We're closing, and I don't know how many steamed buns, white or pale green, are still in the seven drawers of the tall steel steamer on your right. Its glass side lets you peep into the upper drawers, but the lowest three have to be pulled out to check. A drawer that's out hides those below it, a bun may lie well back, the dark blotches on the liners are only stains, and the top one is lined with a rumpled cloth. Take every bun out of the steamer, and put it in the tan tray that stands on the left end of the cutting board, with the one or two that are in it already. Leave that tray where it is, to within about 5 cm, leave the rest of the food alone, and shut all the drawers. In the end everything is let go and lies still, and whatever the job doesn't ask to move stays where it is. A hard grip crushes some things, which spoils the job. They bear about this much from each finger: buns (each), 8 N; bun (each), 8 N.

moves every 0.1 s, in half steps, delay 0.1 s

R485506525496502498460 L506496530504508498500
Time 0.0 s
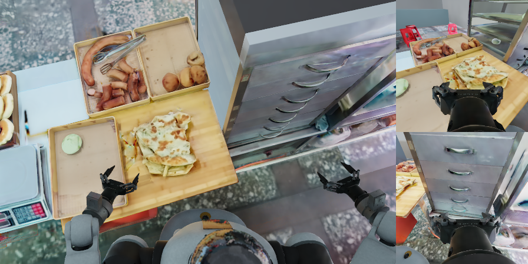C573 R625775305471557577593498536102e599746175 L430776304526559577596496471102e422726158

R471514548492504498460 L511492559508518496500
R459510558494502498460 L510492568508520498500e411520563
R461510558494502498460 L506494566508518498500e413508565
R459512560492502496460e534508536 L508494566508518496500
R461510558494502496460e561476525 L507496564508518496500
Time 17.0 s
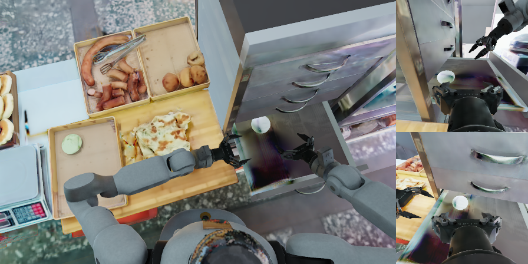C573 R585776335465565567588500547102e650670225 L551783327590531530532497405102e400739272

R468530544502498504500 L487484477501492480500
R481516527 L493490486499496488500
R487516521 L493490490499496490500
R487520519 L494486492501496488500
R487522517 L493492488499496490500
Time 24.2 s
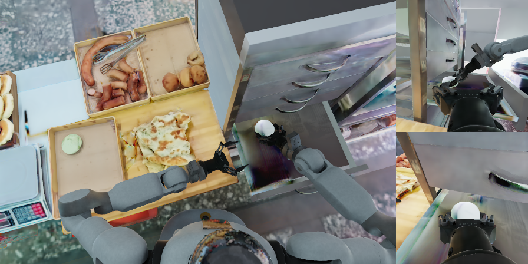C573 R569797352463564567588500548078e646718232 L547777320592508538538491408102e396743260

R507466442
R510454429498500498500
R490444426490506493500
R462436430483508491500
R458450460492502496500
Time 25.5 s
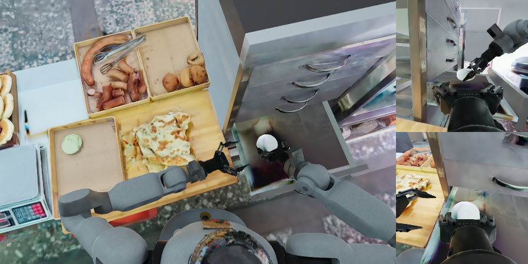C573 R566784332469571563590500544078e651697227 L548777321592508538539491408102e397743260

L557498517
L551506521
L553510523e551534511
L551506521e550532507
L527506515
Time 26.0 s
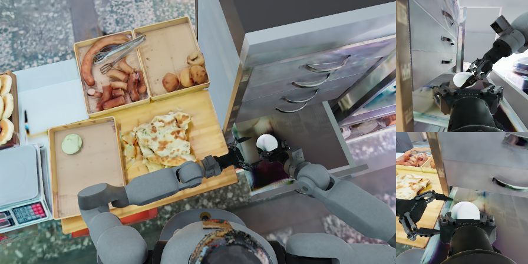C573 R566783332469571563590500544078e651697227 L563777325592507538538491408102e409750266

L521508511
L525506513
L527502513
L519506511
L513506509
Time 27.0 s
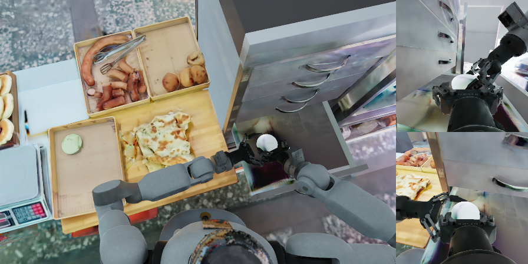C573 R566783332469571563590500544078e651697227 L573778330592507538538491408102e419755269

L504504502
hold
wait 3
L500502500500500502495
L500502500500500502495
L500498500502500500495
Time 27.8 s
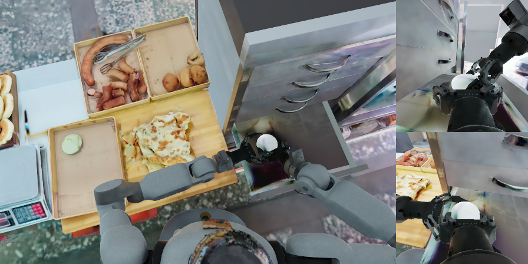C573 R566783332469571563590500544078e651697227 L574779330592508538539491408099e420755270

L500498500502500500495
L500498500500500500495
L500498500500500500495
L500498500500500500495
L500498500500500500495
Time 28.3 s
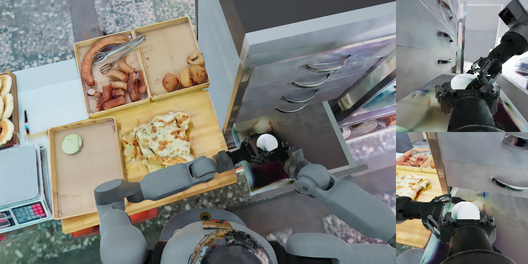C573 R567783332469571563590500544078e651697227 L574779330592508538539492408092e420755270

L500498502500500500495
L500500502500498500495
L500500502500498500495
L500498500500500500495
L500498500500500500495
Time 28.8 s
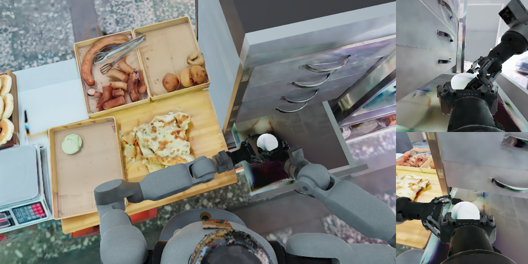C573 R567783333469571564590500544078e651697227 L574779330592509538539492408085e420755270

L500498500500500500495
L500498500500500498495
L500498500500500498495
L500498500500500500495
L502498500500500500509
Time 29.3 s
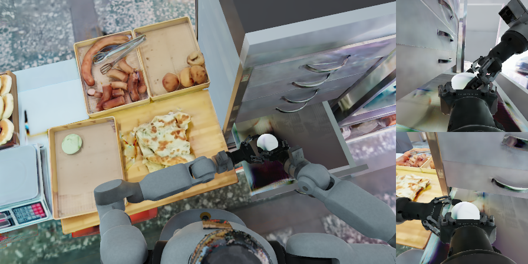C573 R567783333469571564590500544078e651697227 L574779330592509538539492408081e420755270

hold
hold
hold
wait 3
R500500500500500500525
R500500500500500500525
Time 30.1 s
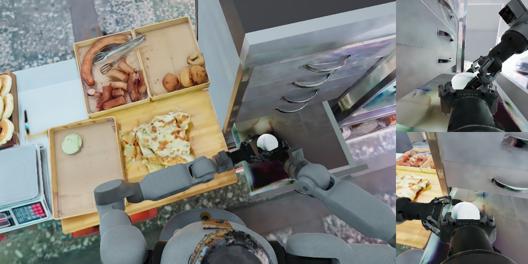C573 R567783333469571564590500544080e651697227 L574779330592509538539492408080e420755270

R500502498500500500518
R500502500500500500506 L496502502
L494502504
L494504504
L496502504
R509482479 L496502504
R518462463 L496502504
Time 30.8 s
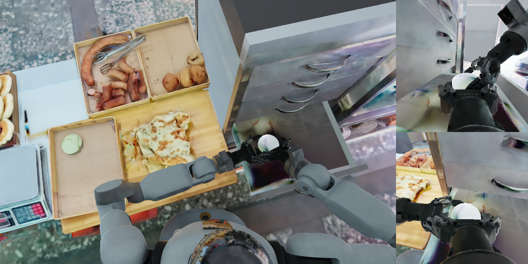C573 R567782332469570564590500543101e651694227 L575779329592508538538491408081e420755270

R525440449 L496502504
R527428444
R518454469 L500504496
R510484493 L502506494
R502496504 L502506496
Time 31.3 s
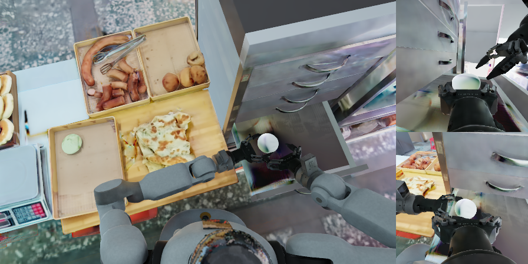C573 R571771322469571563590500544101e649664224 L574778331592508539539492408081e420755270

R502494506 L500504496
R502494506 L500502496
R502494508
R502496506
R502496504
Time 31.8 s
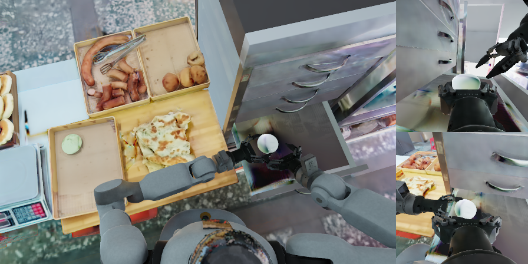C573 R571770322469571563590500544101e649664224 L574778330592508539539492408081e420755270

hold
hold
hold
hold
hold
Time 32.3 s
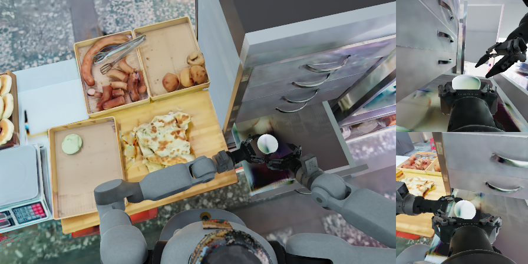C573 R571770322469571563590500544101e649664224 L574778330592508538539492408081e420755270

hold
hold
hold
hold
hold
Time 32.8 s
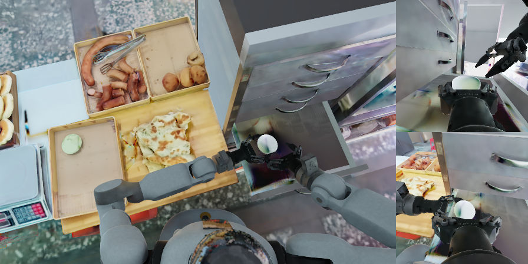C573 R571770322469571563590500544101e649664224 L574778330592508538539492408081e420755270

hold
hold
hold
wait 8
R527502488500500500460 L474498493502500500495
R555504479498500500460 L445494485504500502495
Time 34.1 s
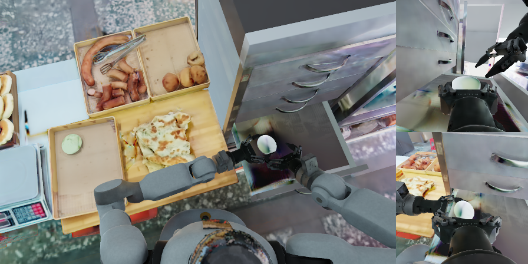C573 R572770322468570564590500544097e648662224 L573778330592508538539492408080e418754269

R575510472496502496460 L435492482504502502495
R575508474496502496460 L439484477504502500495
R574508470496500496460 L439482477504502500495e446482461
R575506472498500496460 L439484479504500500495e448482459
R575506472496502496467 L437484485502500500509
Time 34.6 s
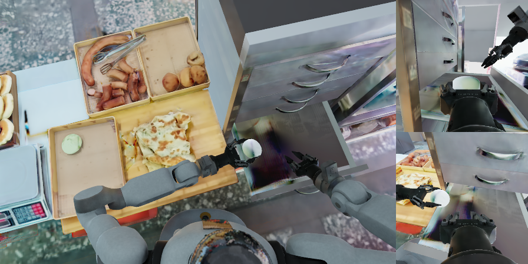C573 R588770316468572562590501545027e641645222 L557777325592509538538496408076e404749262

R575508472496502496481 L435484486
R575506474498502496495 L435484490504500500500
R572506468e480468503 L435488492
R570506464496500498500e480470505 L434490494502498502500e458468462
R568510462494500496500 L434490498e460468460
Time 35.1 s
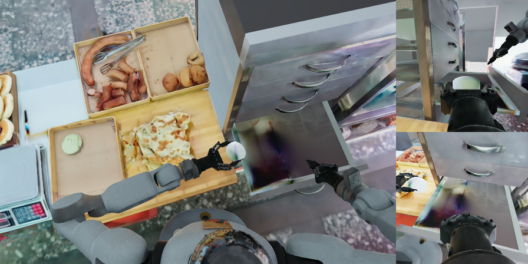C573 R605771309470573561590500544000e636636220 L539775322592509538539498408076e391740255

R564510454 L436488499502498502500
R553510443 L432488508
R549510439 L434490508502496502500
R533512436496502498500 L435494512
R520514429496504498500 L435492516500496502500
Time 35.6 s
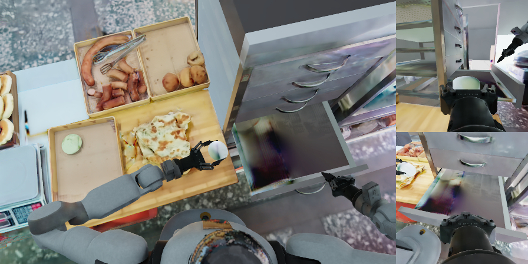C573 R618772296471575560590500544000e632632220 L522773322591511540541500409076e381729247

R510514427 L435494522500494502500
R499536438498512502500 L435496522498494502500e479468473
R493556452498520500500e529538482 L433498524498494502500e481470475
R480562457498520502500e535550480 L433498528500494504500
R475556489500518504500 L433500528500494504500
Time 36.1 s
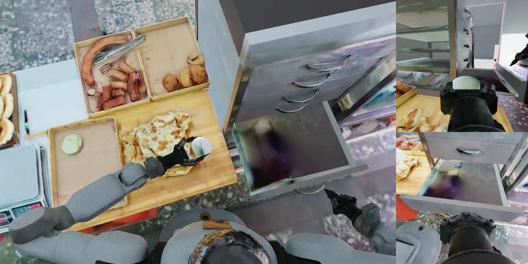C573 R620780282478576562594498535000e634635219 L505772327589513544545500411076e375719242

R473556512498516504500 L431498528498494504500
R471552522500514504500 L433500526498494504500
R475530525500508502500 L433498526500492504500
R481514527 L431498526498492502500
R488502529 L431500524498492502500
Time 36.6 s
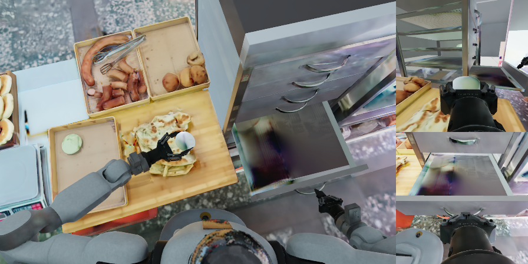C573 R616791285485576564597499524000e642647219 L488772333586516549550499413076e371710239

R488502529 L431502526498492504500
R488502531 L429502524498492506500
R486500531 L431500524498490504500
R481496553 L431502522496490504500
R476496571 L431502518496490504500
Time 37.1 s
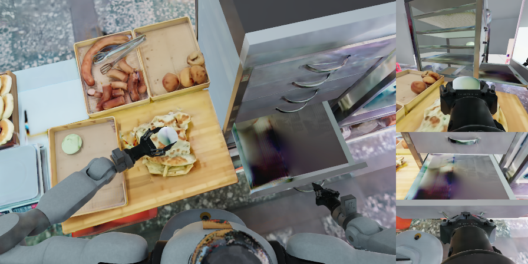C573 R615793292486577562597499523000e643650218 L471772338581521555556499417076e369701237

R472494582 L429500522498490506500
R472494582504498502500 L431504520496490506500
R474494580 L429502518496488504500
R474494580 L429504518496488504500
R474494580 L431506516496488504500
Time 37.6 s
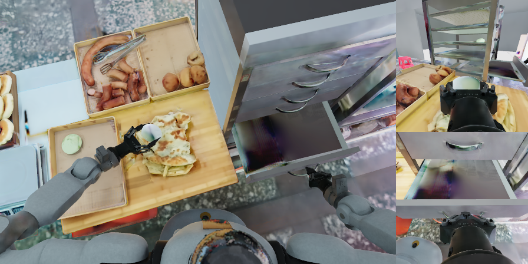C573 R610793309486577562597499523000e647660219 L454773342575526561564498423076e368692234

R474494582 L429506514496486506500
R476494579 L429506512494488506500
R476494579 L429506514494486506500
R476494581 L427508514494486506500
R476492579 L429508512494486506500
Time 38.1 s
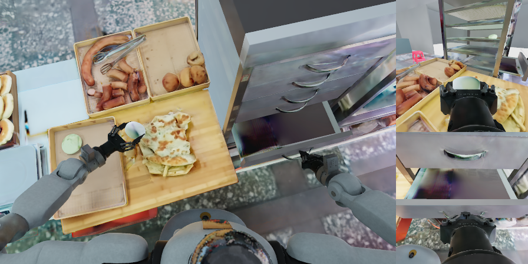C573 R605793327485577562597499524000e651675222 L436774346566532568572498431076e367685232

R476492579 L426508510494486506500
R476494581 L424508510494484506500
R476494581 L426510510492484506500
R478494579 L428510510492484506500e502470508
R478494579 L426508510494484506500e503470510
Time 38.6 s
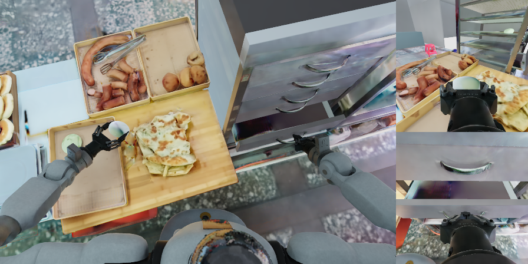C573 R601794345485577562597499524000e652693229 L419777348555540574581498441076e368679231

R478494579 L429506512494486506500
R480492571e486568533 L427510514494486506500
R483492563e486558529 L425514512494484506500
R485494553 L428516510494484506500
R488490541 L438534509496488506500
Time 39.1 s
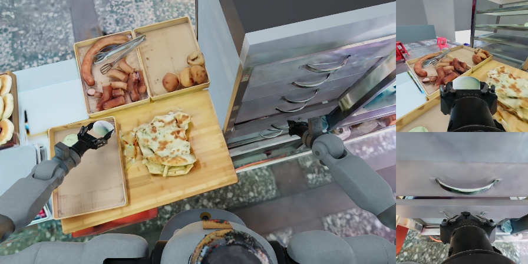C573 R597794360485577563597499524000e649708237 L401780350543547578588499453076e368675232

R492486530 L446550509496490504500
R493484524 L454552506496490502500
R493482524 L470554506498494502500
R493480522e501490516 L486558505
R493480520e503484516 L494558502
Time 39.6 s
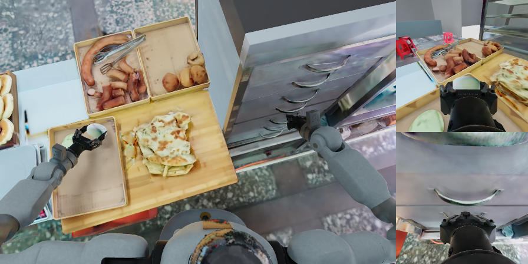C573 R595792366485577562597500524000e647712241 L392792351536550579591500458076e367683233

R497484516 L492536504
R502486498 L488518505
R505484486 L490512505
R505488480 L492512504
R503500476 L492512502
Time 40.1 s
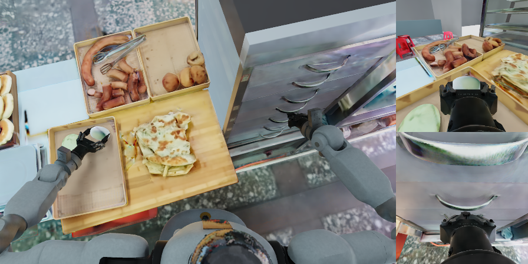C573 R595788366485575564597500524000e648708241 L392800351536550579591499458076e368691233

R501500480e507474490 L492512500
R501500482e506474492 L490514499
R503500486 L490514499
R501500486 L488514499
R499500486 L488514499
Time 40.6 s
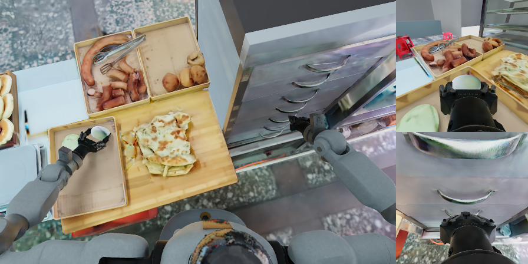C573 R596787362485575564597500524000e650703239 L393801352537549579591499458077e368693233

R499502484 L488514497
R499504490 L488510497
R498504494 L488510497
R496504496 L488510497
R496504496 L488508497
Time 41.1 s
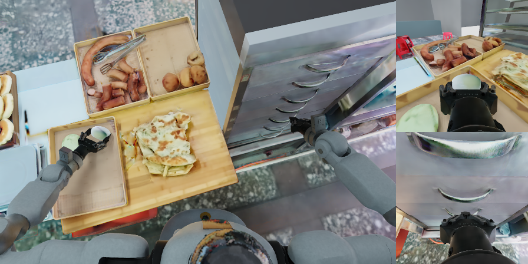C573 R597787361485575564597500524000e650702237 L393802352537549579591499458077e368694233

R496504496 L488508497
R496504496 L488508497
R498504496 L488508497
R498502496 L488508499
R498502498 L488510497
L488508497
L488508497
L488508497
L488508497
L488508497498498502523
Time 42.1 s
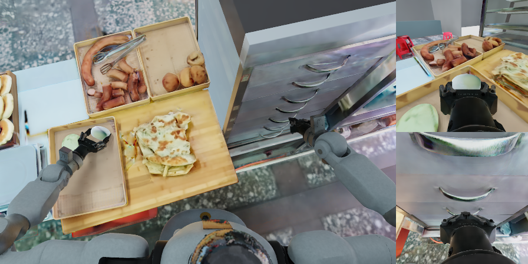C573 R596787360484576564597500524000e650702237 L393802352537549579591499458077e368694233

L488508497498498502523
L490506499500498502516
L498500502500500500505
hold
hold
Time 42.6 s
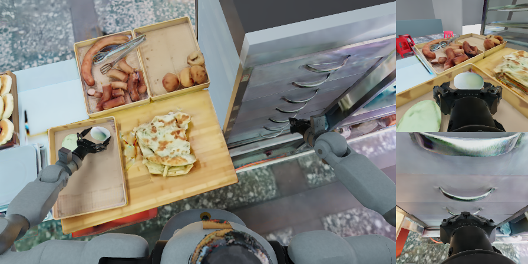C573 R596787360484576564597500524000e650702237 L391803351535550579591500459099e368693233

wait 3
R507514478 L493476484
R513528453 L486452469
R513532447 L486454465
R504546468494498500500 L496454466
R499560486492498498500 L498446466
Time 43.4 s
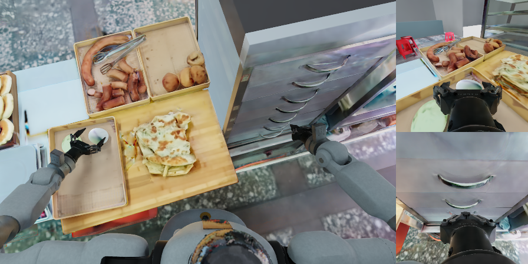C573 R599793353485576563597500524000e651699234 L388794347535550579591500460099e368682233

R500562494492500498500 L494444472
R498560500 L505444480
R498560506496500500500 L513440485500502500500
R496562504494500500500 L518430491502504500500
R498538504 L514456495
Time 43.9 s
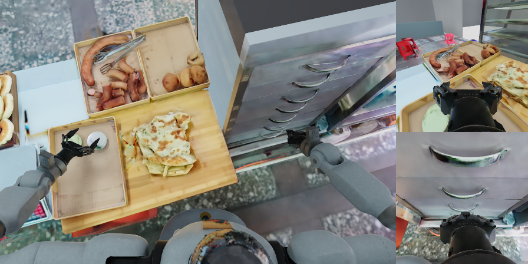C573 R599808352485579559597500524000e649706238 L387778342535550579591501459099e370665233

R495530514496500500500 L536474496502508498500
R492532529 L562480497502514496500
R490532537 L568474498504514496500
R492528536 L570482500504514496500
R490524541 L576494500504516496500
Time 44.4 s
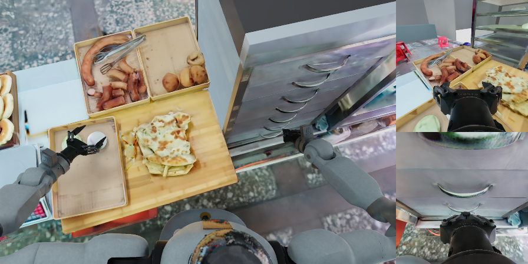C573 R597817357485581557597500524000e646714244 L399771342544547577587500451099e371660232

R488522543 L572498502504516496500
R494520528 L572500500504516496500
R497520516 L572498500504516496500
R497520510 L572498498504514496500
R494520508 L572498498504514496500
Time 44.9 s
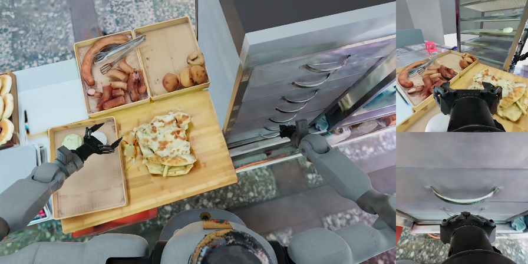C573 R596823364486581557597500524000e643720249 L417770342556543571579499439099e370665233

R496520508e493504518 L576500498504516496500
R498520506e493502518 L572500498504514496500
R505512480 L572498496504514496500
R511508451 L574498496502516496500
R514508435 L570498496502514496500
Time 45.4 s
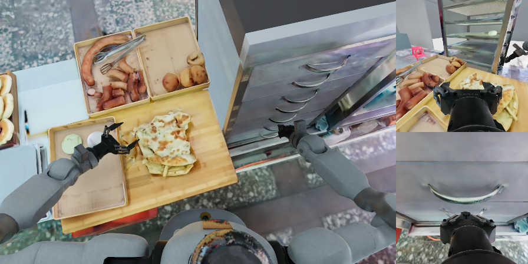C573 R595825365485579559597500524000e642720250 L435770341566539564570499429099e368674233

R518516421494500498500 L570496494504514496500
R521518411494500496500 L574498490504514498500
R521518411494500498500 L572498492504514498500
R521518409494500498500 L572496490502514496500
R521518407494500498500 L571498486502514496500
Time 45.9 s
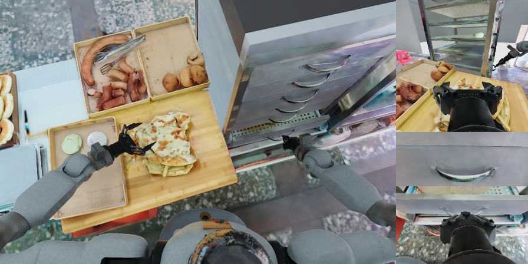C573 R599824350485578560597500524000e647712241 L453770340575535556560499420099e367685233

R521518407492500498500 L569498486504512498500
R521518407492498498500 L571500482502512498500
R521518407494498498500 L571498482502514498500
R521518407494500498500 L569498482502514498500
R521518407492500498500 L567498480502512500500
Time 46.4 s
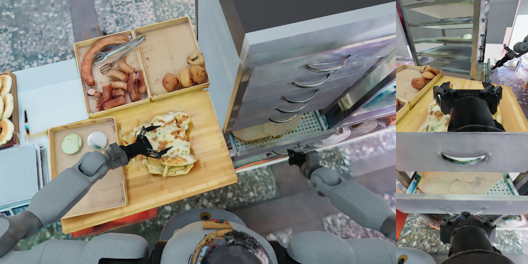C573 R603823333485578560597500524000e651702233 L471771335582533547550500414099e368697234

R523518405492500498500 L569500474500512500500
R523518405492500498500 L569500474500510498500
R523518403492500498500 L569502472500510498500
R523518403492500498500 L568502470500512500500
R523518405492500498500 L567502472500512500500e516554501
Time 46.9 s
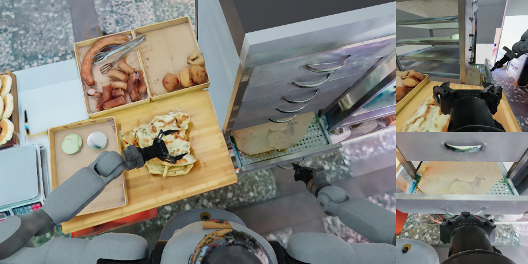C573 R608823315485578560597500524000e652691227 L488772329586533539541500409099e371708236

R523518403492500498500 L564502470500510500500e518554501
R523518403492500498500 L564502466500510500500
R521518407492500498500 L558502469500510500500
R514518431492500498500 L537500480
R513518437492500498500 L529500484500504500500
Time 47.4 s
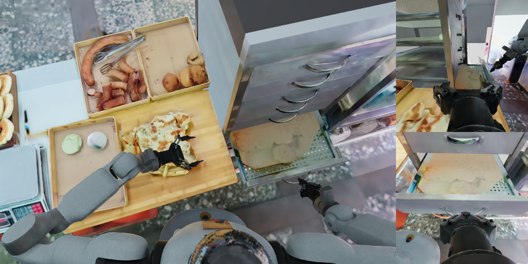C573 R612823299485578560597499525000e652683225 L503773322589534531533500406099e375720237

R513514441494500498500 L531504484500504500500
R513512445494502500500 L533502482500506500500
R511512451494502500500 L523502487
R510512457494500498500 L519500489
R510512461492500498500 L517500489500502500500
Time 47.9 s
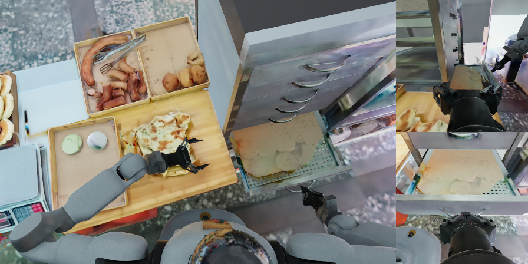C573 R614824291485578560597500524000e652680225 L510773319590534528530501405099e377724238

R508512466494500498500e501492510 L514500491
R508512468e501494512 L512500493500502500500
R506512466494500498500 L512502491
R508512468494500498500 L512502491500504500500
R508510471 L512502493
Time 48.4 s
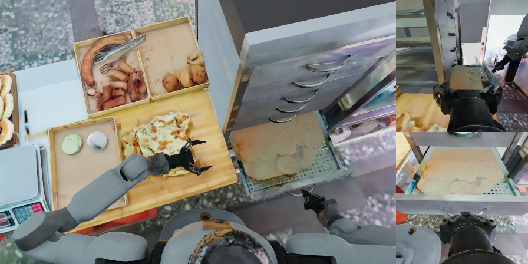C573 R615824287485579560597500524000e652679226 L513773317590534527528501404099e378726239

R507510476 L506502498
R505510480
R505510482
R505510482
R505510482
R505510482
R505510482
R505510482
R502504494
R498498506
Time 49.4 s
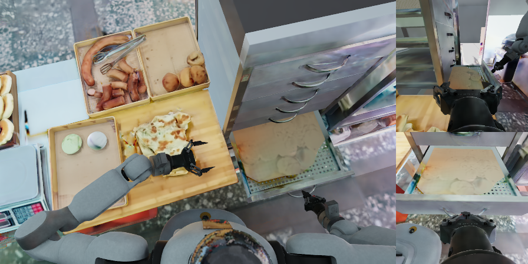C573 R615824286485579559597500524000e652679226 L514774317591534526527501404099e378727239

R497494516
R493488526
R487488551
R480490571
R481486563
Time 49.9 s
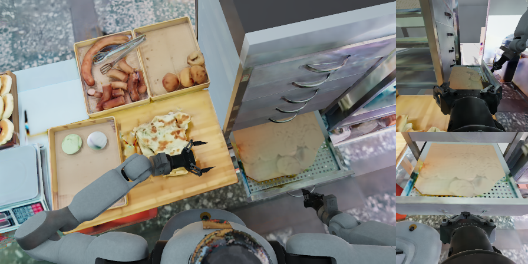C573 R615825290487583555597499524000e652679226 L514774317591534526527501404099e378727239

R480486569506500504500
R480494573
R478492581
R477488589508500502500
R477488589506500502500
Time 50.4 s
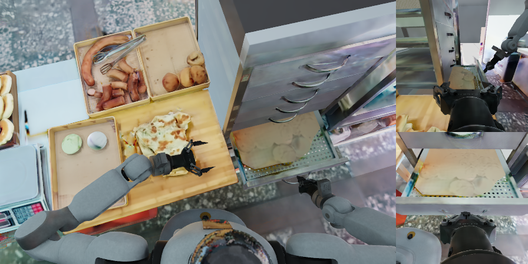C573 R611824304487582555597500524000e652686226 L514774317591534526527501404099e378727239

R477490583
R479488585
R479490587
R479488585
R479488583
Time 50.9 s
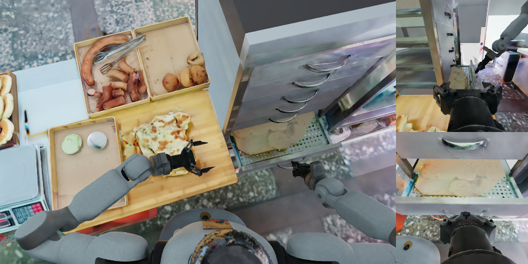C573 R606825322487582555597500524000e651697228 L514774317591534526527501404099e378727239

R479490585
R479490583e487564513
R479488583e483564513
R481488585
R480490581
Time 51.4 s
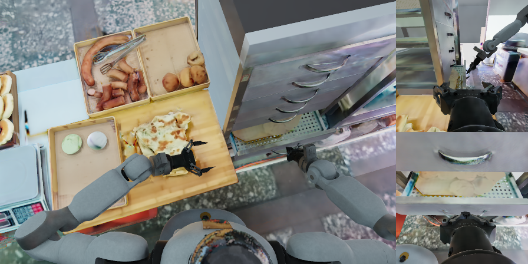C573 R602825339487582555597500524000e648711232 L514774317591534526527501404099e378727239

R480488583
R480488583
R480488581
R482488579
R482488577
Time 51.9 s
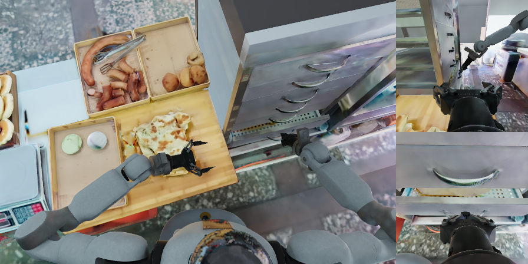C573 R597825356486582555597500524000e643723241 L514774317591534526527501404099e378727239

R485480561
R490474545
R494472532e501486524
R492472532e503482526
R497468512
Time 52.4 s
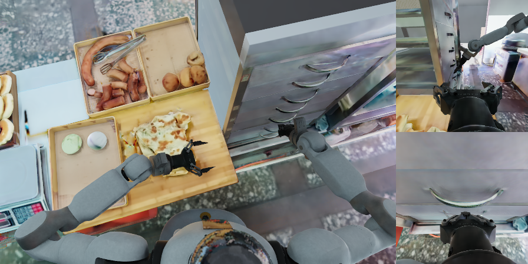C573 R595823366486582556597500524000e640726248 L514774317591534526527501404099e378727239

R506472494
R505478486
R503488482
R501490486e512474497
R501490490e512474501
